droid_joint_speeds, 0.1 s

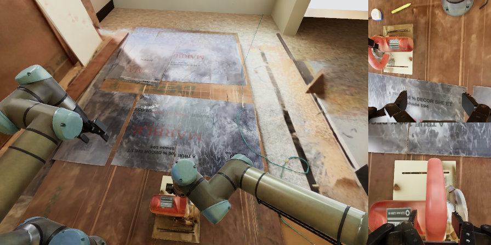R joints 139 -91 116 -123 -97 -129, 235 28 165, 18 0 -98, -2 -100 0, 58. L joints 78 -113 105 -86 -108 -12, 339 381 362, 0 -30 -95, 0 95 -30, 86. Camera -79 13 974, 67 5 -75, 9 -100 2

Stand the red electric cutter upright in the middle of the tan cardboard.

[0.00, -0.01, 0.00, 0.00, 0.00, 0.00, 0.82, 0.00, 0.00, 0.00, 0.00, 0.00, 0.00, 0.02]
